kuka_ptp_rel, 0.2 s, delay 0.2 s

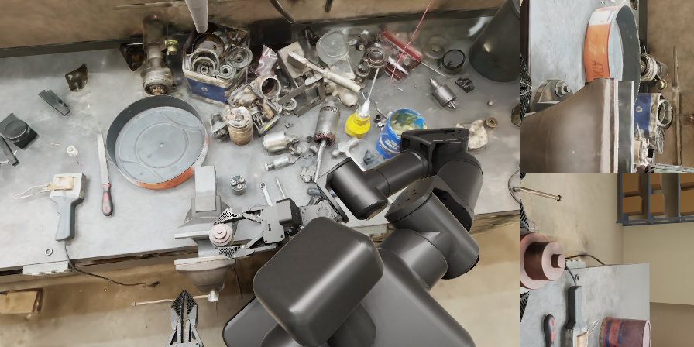R joints -16 -61 46 -160 -57 30 -26, 285 50 242, 54 80 -28, 83 -56 0, 52. L joints -18 95 -98 -129 24 -43 37, 249 199 110, 80 -53 -27, -55 -83 0, 1. Camera 109 74 1001, 28 -25 -93, -65 -76 1

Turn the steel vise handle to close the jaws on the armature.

R: GRIP(10.3)
L: PTP_REL {A1 0.51, A2 -5.43, A3 -0.46, A4 6.15, A5 -0.76, A6 -1.28, A7 1.21}
L: GRIP(2.4)
